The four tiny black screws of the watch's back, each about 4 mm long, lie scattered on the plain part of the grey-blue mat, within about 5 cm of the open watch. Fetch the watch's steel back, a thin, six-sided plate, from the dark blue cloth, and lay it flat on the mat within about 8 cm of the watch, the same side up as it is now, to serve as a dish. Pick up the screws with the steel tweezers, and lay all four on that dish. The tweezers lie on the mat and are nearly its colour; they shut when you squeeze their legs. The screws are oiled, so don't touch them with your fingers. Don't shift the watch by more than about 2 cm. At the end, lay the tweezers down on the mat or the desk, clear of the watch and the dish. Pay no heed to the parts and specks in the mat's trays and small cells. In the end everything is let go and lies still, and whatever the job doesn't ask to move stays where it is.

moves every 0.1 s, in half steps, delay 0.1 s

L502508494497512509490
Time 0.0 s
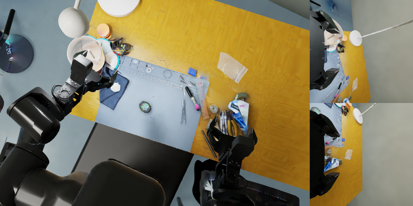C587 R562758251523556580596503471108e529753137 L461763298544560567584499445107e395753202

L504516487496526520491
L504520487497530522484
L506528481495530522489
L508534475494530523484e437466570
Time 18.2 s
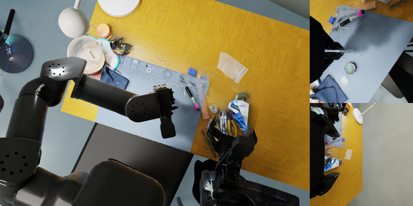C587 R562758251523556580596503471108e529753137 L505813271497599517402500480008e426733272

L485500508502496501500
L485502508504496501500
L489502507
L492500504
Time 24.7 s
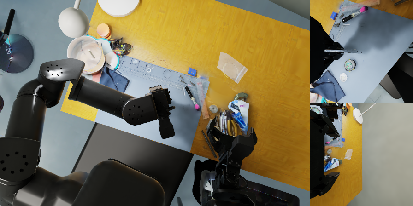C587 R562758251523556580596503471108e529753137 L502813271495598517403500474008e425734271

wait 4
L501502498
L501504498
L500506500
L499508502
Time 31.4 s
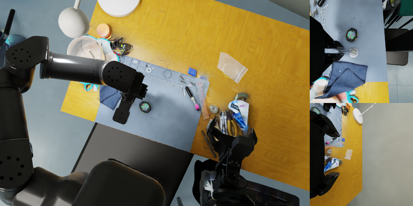C587 R562758251523556580596503471108e529753137 L482817275500600499407500537012e408720280

hold
hold
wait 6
Le490522484
Le482546467
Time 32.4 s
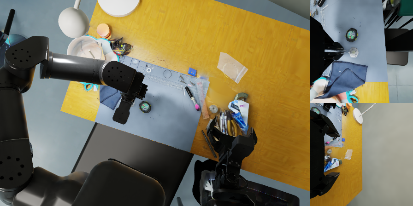C587 R562758251523556580596503471108e529753137 L482817275499600500407500537008e408721279

L499502497e478556457
Le482558452
L494504500e486562445
L487508494e489568437
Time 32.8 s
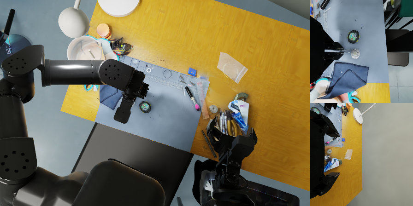C587 R562758251523556580596503471108e529753137 L484816275501600499407501537008e406729273

L484508499e491570430
L484506505e498564430
L483506507
L484506505
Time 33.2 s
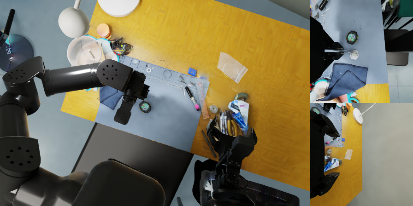C587 R562758251523556580596503471108e529753137 L484816274501600499408501538008e405737266

L485504506e499526470
L491502503e501522473
L496502501
L496500505
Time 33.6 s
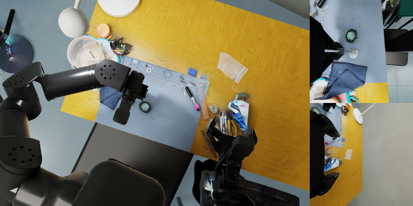C587 R562758251523556580596503471108e529753137 L482817275500600499407500537008e405740262

hold
hold
hold
hold
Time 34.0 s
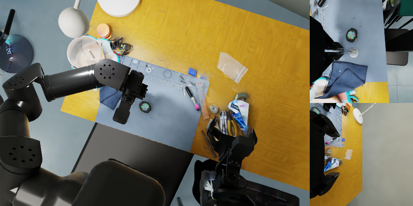C587 R562758251523556580596503471108e529753137 L482817275500600499407500537008e405741261

hold
hold
L493492502504488499500
L486482504511474497500
L511478512513468498500
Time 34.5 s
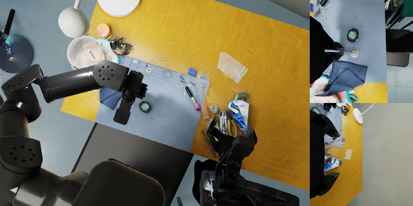C587 R562758251523556580596503471108e529753137 L481815276500600502405499531008e404741260

L542478520511470497500
L540484513508482496500
L532492513505488497500
L534496518506486500500
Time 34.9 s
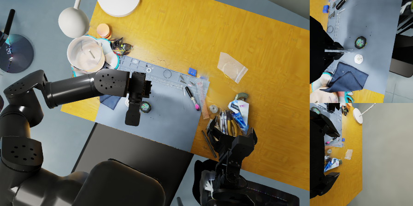C587 R562758251523556580596503471108e529753137 L487812279500600509401499514008e406744257

L539496517505486497500
L533496515505488497500
L525496514504490499500e520496511
L520494511503494499500e515492513
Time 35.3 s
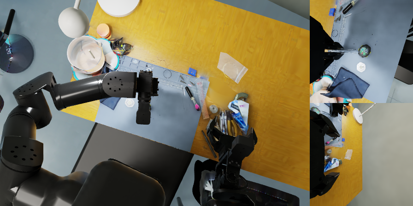C587 R562758251523556580596503471108e529753137 L492812281500599513400499506008e411746256

L513500511504494499500
L512504508504490499500
L511506504504488499500
L509506503504488499500
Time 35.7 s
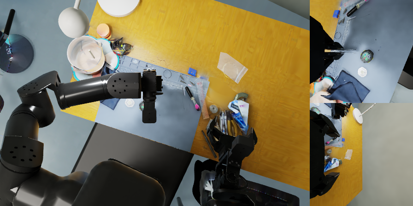C587 R562758251523556580596503471108e529753137 L496812284499599516400499498008e414746257

L509508503504490499500
L508508502504490499500
L504504499
Le500496506
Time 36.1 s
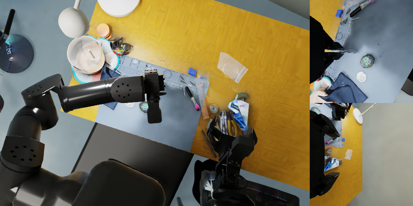C587 R562758251523556580596503471108e529753137 L497813285498598519400500491008e416747256

Le497494509
L500498506
L501498504
hold
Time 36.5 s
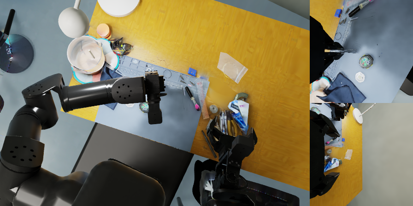C587 R562758251523556580596503471108e529753137 L498814284498598519400500491008e416747256

hold
hold
hold
hold
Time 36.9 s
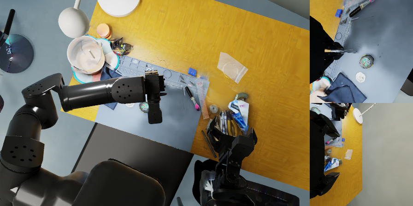C587 R562758251523556580596503471108e529753137 L498814284498598519400500491008e416747256

L500502500
L501504498
L501506498
L500508500
L500510500
L501508498
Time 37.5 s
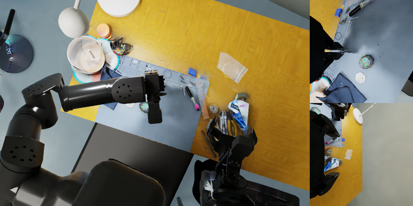C587 R562758251523556580596503471108e529753137 L497814285498598519400500491008e416747256

L501504496500502500491
L501504496498502499491
L501502496498500499495
L501502498500500500495
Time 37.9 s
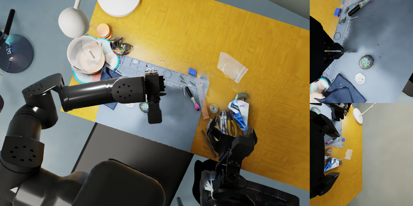C587 R562758251523556580596503471108e529753137 L498815284499598519400500491005e416747256

L501502498500500500495
hold
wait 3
L501492498
L501482498
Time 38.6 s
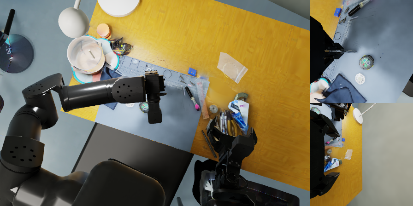C587 R562758251523556580596503471108e529753137 L498815284498598519400500491004e416746256

L494476500496514501495
L485478501493526502495
L467486506493530502496
L458494499491530501496
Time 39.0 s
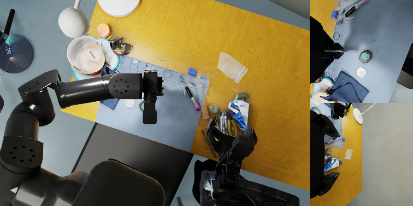C587 R562758251523556580596503471108e529753137 L496812282500599514400499504004e413744259

L449502494492530504495
L456504492493526502496
L468502496496518501496
L474502496496518501496e484480518
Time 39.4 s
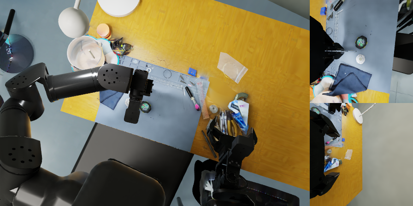C587 R562758251523556580596503471108e529753137 L487813280500600507403499523004e406740262

L479504493496520501496
L479504499497516503495
L484504499497512501495
L489504501496514501496
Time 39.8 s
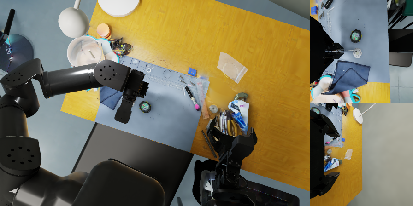C587 R562758251523556580596503471108e529753137 L483814278500600503406499535004e404738265

L492506499495518503496
L496504501495518503496
L499502497497512501495
L501502504
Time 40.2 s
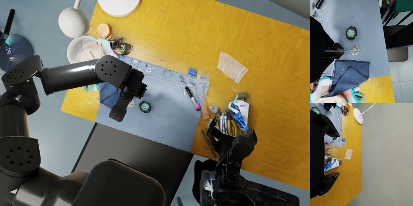C587 R562758251523556580596503471108e529753137 L481816276499600499411500546004e405736266

L501504503
L501504504
L501504504
L501502504500500500514
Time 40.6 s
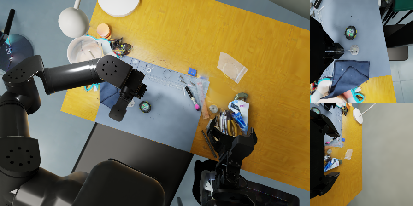C587 R562758251523556580596503471108e529753137 L481817276499600499412500547005e406736267

L501500504
hold
L501498503501502498494
L501498503501502498491
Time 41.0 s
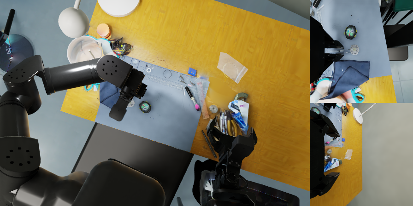C587 R562758251523556580596503471108e529753137 L481817276499600499412500547016e406736267

L499498504502500501494
hold
hold
hold
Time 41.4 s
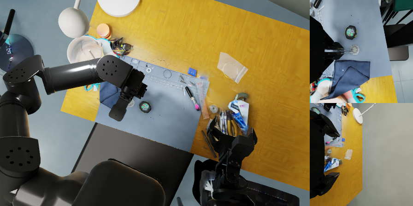C587 R562758251523556580596503471108e529753137 L481817277499600499412500547008e406736267

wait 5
L508492496501516496500
L513484492504530493500
L537480483506536494500
L557482473506536494500
L573486465504534493500
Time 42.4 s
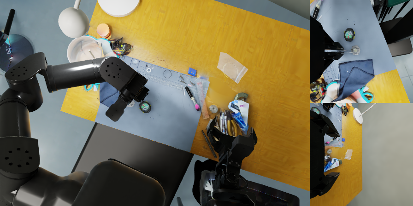C587 R562758251523556580596503471108e529753137 L486814274503600503423501564008e409735269

L568490467504528493500
L560492471502524494500
L559494469501524496500
L563496468504526495500
